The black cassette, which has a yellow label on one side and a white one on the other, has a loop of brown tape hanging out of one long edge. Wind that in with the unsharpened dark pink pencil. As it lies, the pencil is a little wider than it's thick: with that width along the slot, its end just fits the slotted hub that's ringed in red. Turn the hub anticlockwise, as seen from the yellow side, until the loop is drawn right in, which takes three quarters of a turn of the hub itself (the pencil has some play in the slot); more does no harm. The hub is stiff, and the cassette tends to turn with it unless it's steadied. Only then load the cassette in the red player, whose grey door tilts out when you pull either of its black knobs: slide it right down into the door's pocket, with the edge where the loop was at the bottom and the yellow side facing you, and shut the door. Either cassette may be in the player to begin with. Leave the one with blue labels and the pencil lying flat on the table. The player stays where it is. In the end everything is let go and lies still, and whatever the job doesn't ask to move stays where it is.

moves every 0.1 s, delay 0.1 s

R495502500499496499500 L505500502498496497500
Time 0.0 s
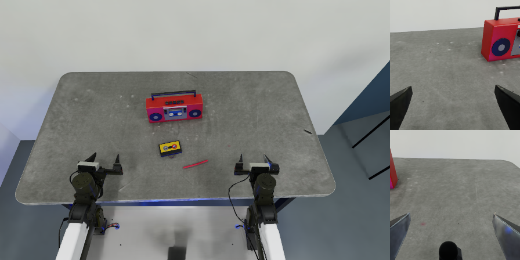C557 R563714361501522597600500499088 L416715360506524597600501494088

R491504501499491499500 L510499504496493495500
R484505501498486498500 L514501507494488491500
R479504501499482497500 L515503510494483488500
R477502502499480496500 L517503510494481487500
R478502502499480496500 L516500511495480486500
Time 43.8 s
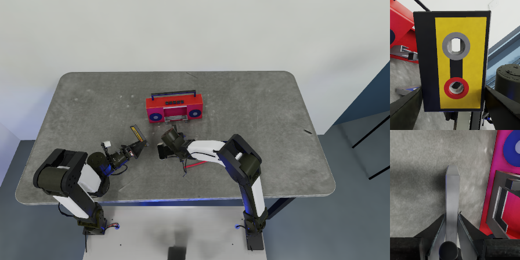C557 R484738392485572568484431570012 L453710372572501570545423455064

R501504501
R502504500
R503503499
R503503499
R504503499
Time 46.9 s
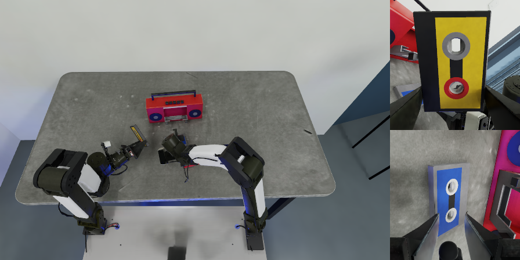C557 R485736386484571569484429569027 L453710372572501570545423455064

R506475485497503503500
R505479488494506506500 L504500501
R505481490491510510500 L509501502
R504480491489511514500 L514502503
R504482491488512515500 L517502504
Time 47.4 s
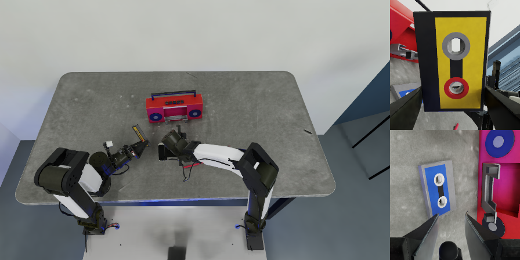C557 R486724382482573566499432574027 L455710372572501569545423455064

R505483491488512514500 L519500505
R504483491488512514500 L519500505
R504483492489512515500 L518501505
R504483492489512515500 L518502505
R504482491489511515500 L518501505
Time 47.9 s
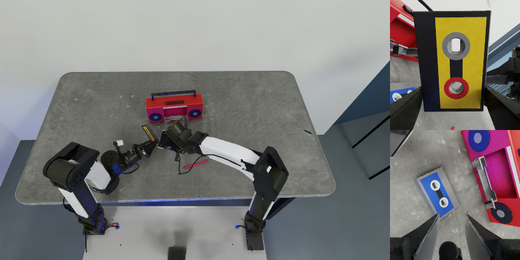C557 R487713379476577559530448580027 L465711374572501569544423455064

R503481491488511515500 L519501505
R503481492488512515500 L519502505
R503482492489512514500 L519503505
R503482492489512514500 L518503505
R503482492489511514500 L518503505
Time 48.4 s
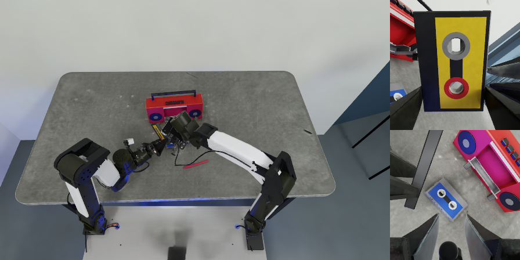C557 R487702376467578553555470578027 L474711376572500569544423454064

R503489494492507509500 L511503503
R502491495493506508500 L510504503
R502492495493507508500 L511503503
R502490496493507509500 L512503503
R501494497495504506500 L507503502
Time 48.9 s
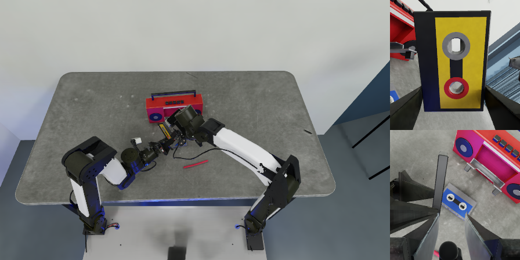C557 R488694374460578549570491571027 L481712378572500569544423454064

R499501500497502503500 L505503502
R498505501497502502500 L505502501
R497506503497502502500 L506503501
R496508505497502502500 L506503502
R495509505498501502500 L506503502
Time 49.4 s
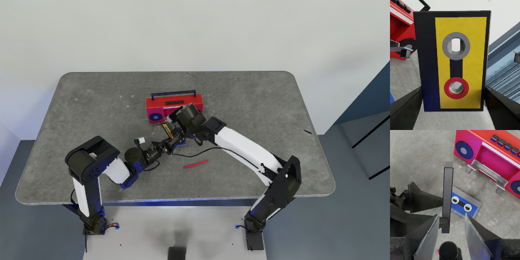C557 R487694375458577548573496569027 L483712378572501570545423454064

R496506504 L504503501
R498505501 L502503500
R500504500 L501502500
R500504500 L500502501
R500504500 L500502501
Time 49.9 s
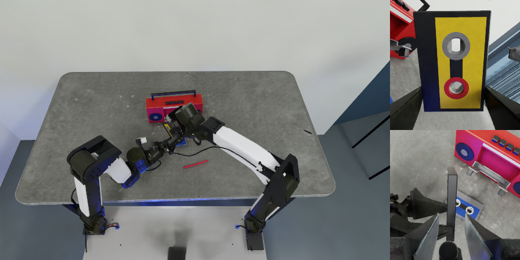C557 R486695376457577548573498568027 L485712379572501570545423455064

R500504500
R500504500
R501503500
hold
hold
hold
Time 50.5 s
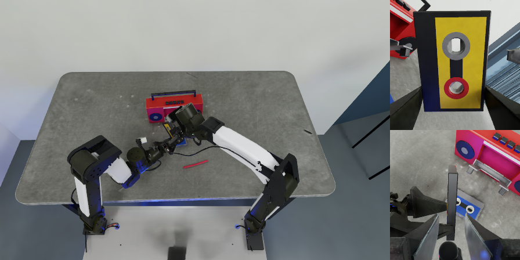C557 R486696376458577547573499568027 L485713379572501570545423455064

hold
R496508504499500500500
R493514508
R492515509
R494507506
R495505505
R495506505
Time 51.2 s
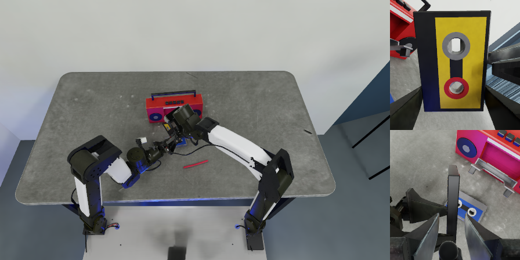C557 R483701379458578546573499568027 L485713379572501570545423455064

R496507505
R496506505
R496505505
R496505504
R496504504500500501500
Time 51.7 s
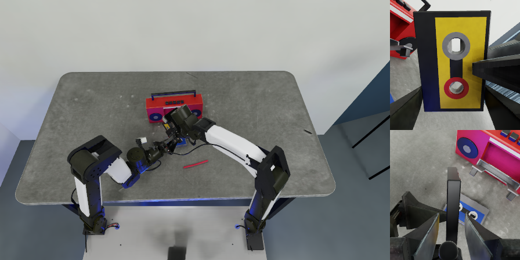C557 R482705381458578546573499568027 L485713379572501570545423455064

R497503503
R499502502
hold
hold
hold
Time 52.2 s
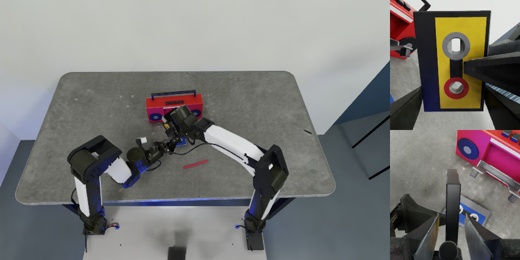C557 R481706382457578546573500568027 L485713379572501570545423455064

R500500500500500500474
R500500500500500500474
R500500500500500500487
R500500500500501500489
R500500500500501500489
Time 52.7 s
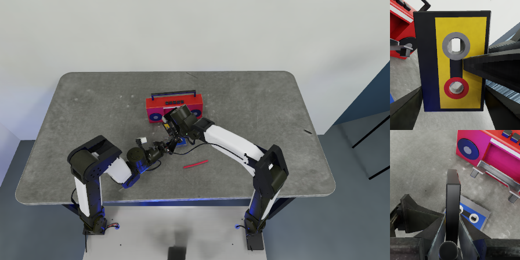C557 R481706382457578546573500568012 L485713379572501570545423455064

R500500500500500500489
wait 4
L500500500500500500525
L500500500500500500525
L500500500500500500520
hold
hold
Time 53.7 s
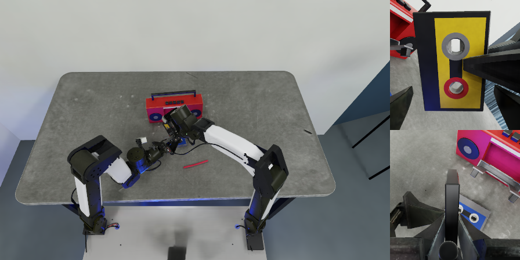C557 R481706382457578546573500568012 L485713379572501570546423455086

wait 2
L490499491
L481500482
R500499504502497497490 L475505485500496505500
R500500507504494494490 L474510491500493511500
R501500512506489490490 L478515503499489516500
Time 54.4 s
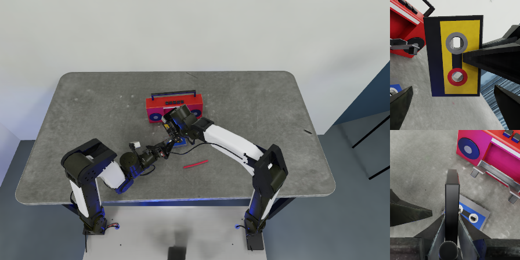C557 R481706382458578546572498570012 L477713374569503572549425456087

R503501516508487487490 L483520511498487518500
R504501517509486485490 L485522514498487519500
R504501516510485485490 L486522514498488519500
R504501516509485485490 L486520513498488519500
R504501517509485485490 L486519513498487519500
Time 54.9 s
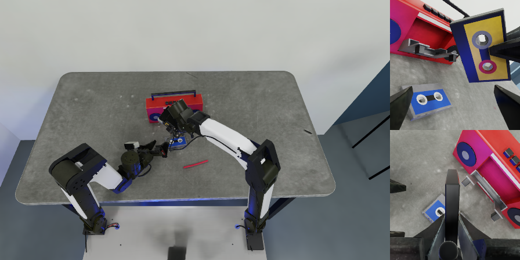C557 R481707388463580547553477581012 L469719379551519584574441468087

R504501517509485485490 L485519513498487519500
R504502516509484485490 L484519513498487519500
R504501517509484485490 L484520512498487519500
R504501517509485485490 L485520512498487519500
R504501517509485485490 L485519512498487519500
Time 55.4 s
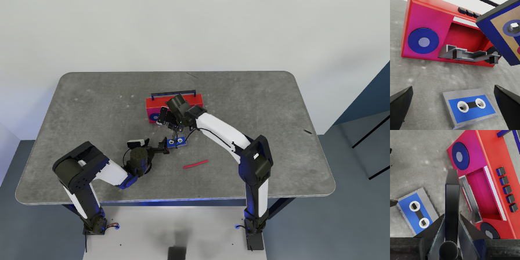C557 R482707397470581550522455586012 L462727387523531592593466488087

R504502516509485484490 L484518512498487519500
R504504518509485484490 L484518512498487519500
R503506519509485485490 L484518512498488519500
R502504513506490490490 L489512506498492513500
R501506511503495495490 L493508502498495508500
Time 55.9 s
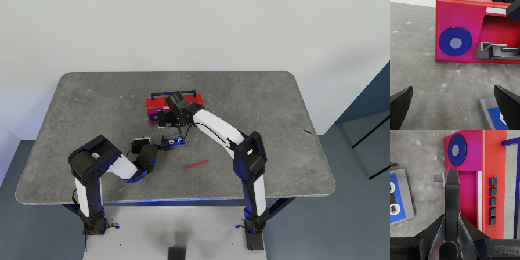C557 R483709403475580554494443582012 L457733392498535594599489506087

R499508510502498499490 L495506501499497506500
R500510510501498499490 L496507501498497506500
R499509508 L496506501499497505500
R499508506 L497506501499498504500
R498506506 L497506500499498504500
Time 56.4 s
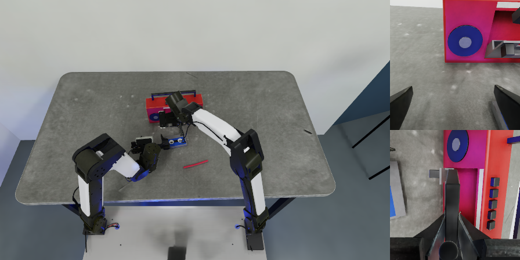C557 R483713407477580555489442581012 L455734394491535593599497511087

R498506506 L498504501499498503500
R499507506501499500490 L497504500499498503500
R499506505 L498505499498498503500
R499503503 L498505499498499503500
R500502502 L499504499
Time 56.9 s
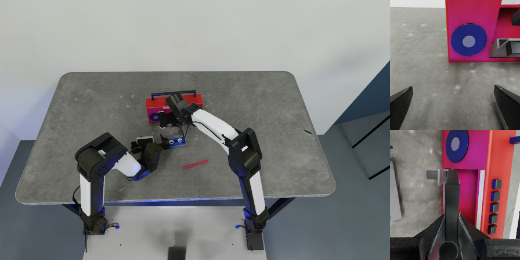C557 R483715409476580556489441580012 L454735395488534593599499514087

R500502501 L499504498
R500502501 L499504498
L499504498
L499503498
L499502499
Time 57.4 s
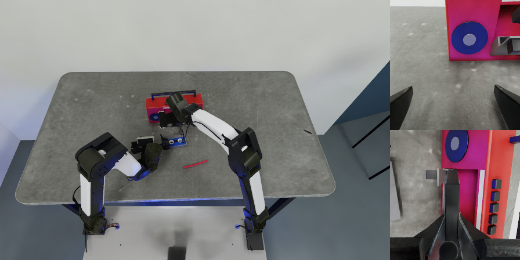C557 R483716409476579556489441580012 L454735395487535593599501514087

hold
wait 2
R500503501500499501490
R500505502501499501490
R501506503502499501490
R500505503503499502490
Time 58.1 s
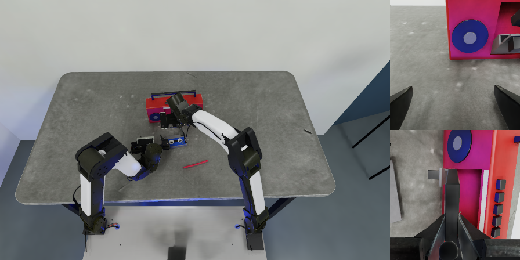C557 R483718410475579556488441580012 L454736394487535593599501514087

R500504503503499502490
R499499503502500502490
R499498502
R499501502
R500502501
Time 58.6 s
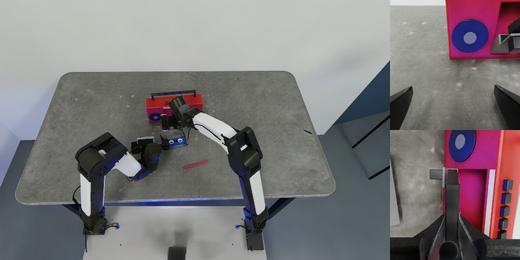C557 R483721410474578557488439578012 L454736394487535593599501514087

R499502503
R499504504
R499503503
R499502504
R499503505
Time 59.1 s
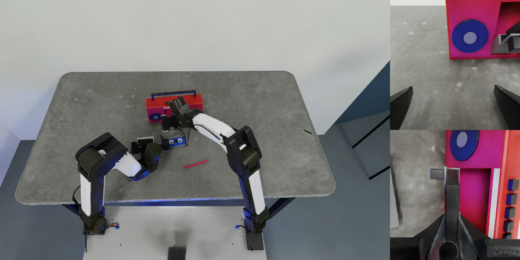C557 R483723412474578557489439578012 L454736394487535593599501514087

R499502504
R500501504
R500502504501501499490
R501503505501502497490
R502503506501503496490
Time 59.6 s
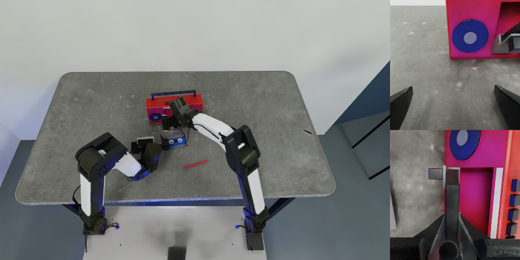C557 R483725413474578557489439578012 L454736394487535593599501514087

R501503504502504495490
R499503503502505494490
R498503504502506495490
R498503504502505496490
R499502504502504497490
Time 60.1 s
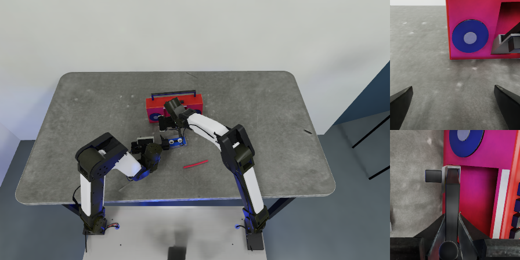C557 R482727415483578560488438578012 L454736394487535593599501514087

R498502504502504497490
R497503504502504497490
R497503504502504497490
R497503504502503498490
R497503505502503498490
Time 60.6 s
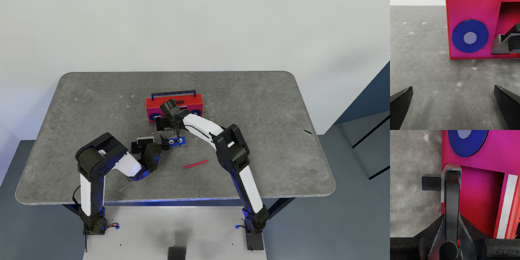C557 R482730417489578562488437577012 L454736394487535593599501514087

R497503505502502498490
R498501503
R498501503
R498503505502502500490
R497503506
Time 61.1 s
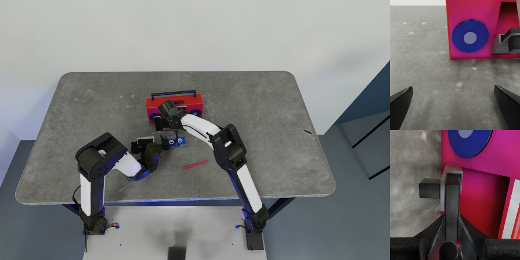C557 R481732419492577563488436576012 L454736394487535593599501514087

R497503505
R498503505
R498502505
R498502505
R498502505
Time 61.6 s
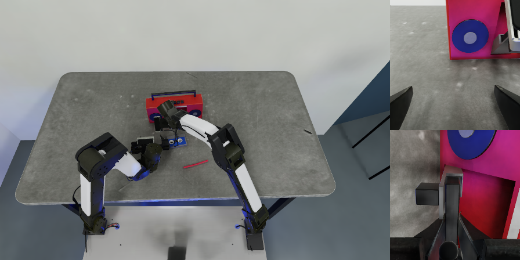C557 R481733420493577564488436576012 L454736394487535593599501514087

R498501504
R498501504
R498501505
R498502505
R498502504
R498501504
R498501505503501501521
R498501505502501501521
R499502503502500500516
R502501499
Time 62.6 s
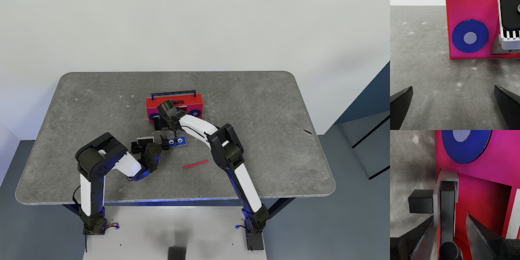C557 R480734421492575565490434575031 L454736394487535593599501514087

R502500499
hold
hold
R502490491
R503480482
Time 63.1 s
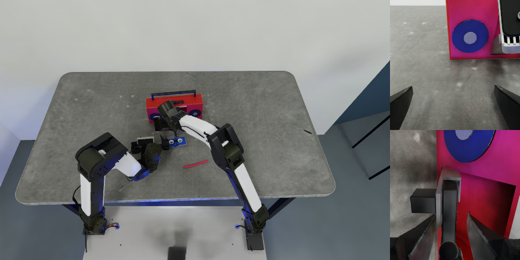C557 R481734420493576565489435575032 L454736394487535593599501514087

R506470478
R508467478
R511471480
R519474485
R524475488
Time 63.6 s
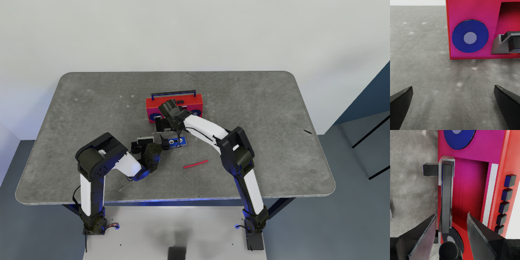C557 R484721412493575566488434574032 L454736394487535593599501514087

R526475490
R529482490 L506500507
R532490488 L511500514
R531494490 L512501516
R530499492 L512503518
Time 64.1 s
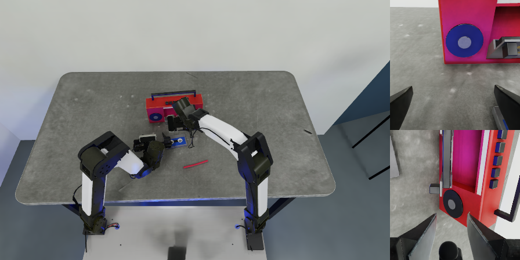C557 R501713406495576565489435575032 L457735399487535593599500514087

R530504491 L515503521
R520504494 L511503515
R506499499 L505498508
R497496500 L500494506
R497497500 L500487509
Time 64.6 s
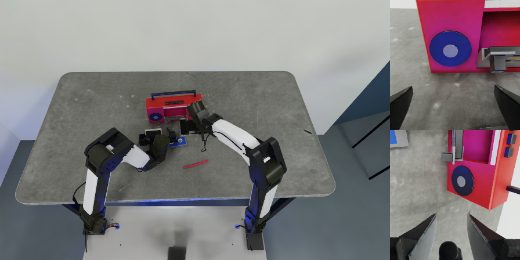C557 R510714404495575565489434575032 L460735405486535593599501514087

R498497500 L500483512
R498498500 L499483514
R498497500 L499483516
R498498500 L498483519
L498485519
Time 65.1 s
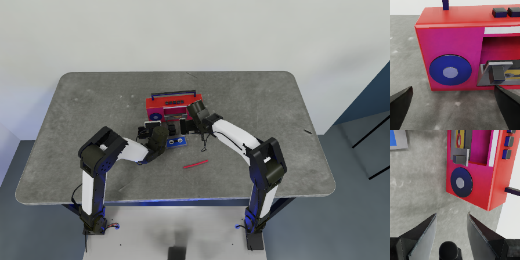C557 R509714404493575566489434574032 L460729412486536592599502514087

L499489517
L499492514
L499494511
L499497508
L500498506
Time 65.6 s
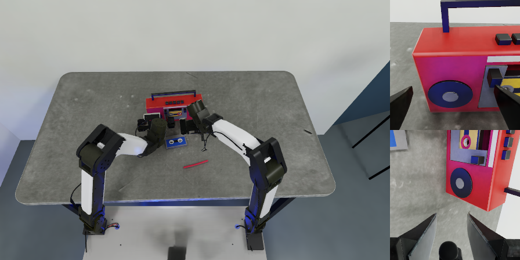C557 R509714404493575566489434574032 L459725417487536592599501514087

L500498506
L500498506
L499497506
L498497505
L498497505
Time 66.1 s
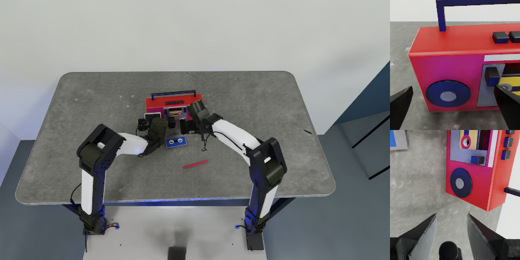C557 R509714404493575566489434574032 L460726417487537592599503513087

L499487494
L501478482
L502477480
L504474485
L500472491
L500469494
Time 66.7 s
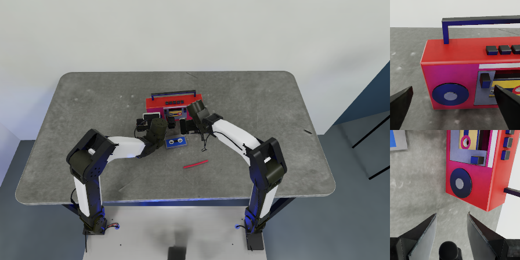C557 R509714404493575566489434574032 L460716411487536593599502513087

L501481496
L500486497
L500486497
L501482498
L501484498
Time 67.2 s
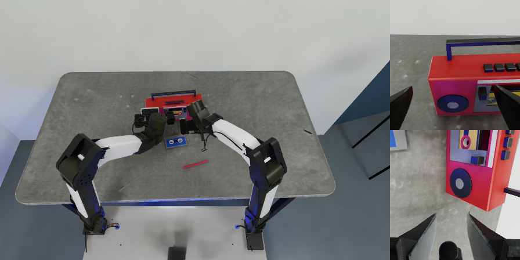C557 R509714404493575566489434574032 L460706410487536592599502513087

L501488498
L501489498
L501490499
L501489499
L501489499
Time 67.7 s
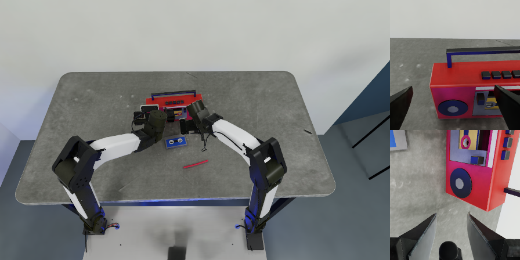C557 R509714404493575566489434574032 L460703410487536592599502513087

L501491499
L500494499
L500496499
L500496499
L501496499
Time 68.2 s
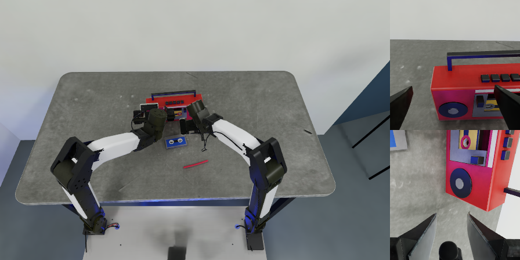C557 R509714404493575566489434574032 L460701409487536592599502513087

L501497499
L501497500
L500498500
hold
hold
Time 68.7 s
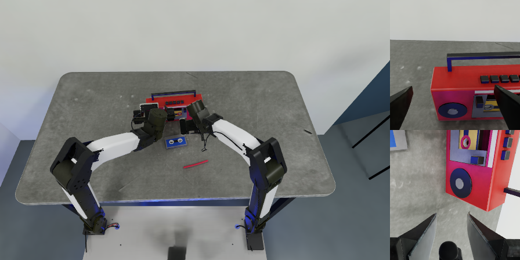C557 R509714404493575566489434574032 L460700409487536592599502513087

hold
hold
hold
hold
hold
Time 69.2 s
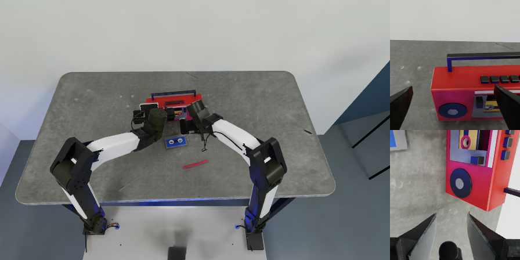C557 R509714404493575566489434574032 L460700409487536592599502514087

hold
hold
hold
hold
hold
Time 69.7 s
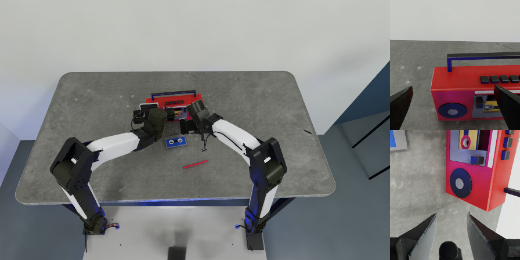C557 R509714404493575566489434574032 L460700409487536592599502513087

hold
hold
hold
hold
hold
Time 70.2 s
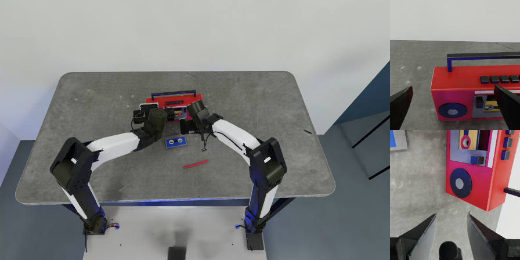C557 R509714404493575566489434574032 L460700409487536592599502513087

done
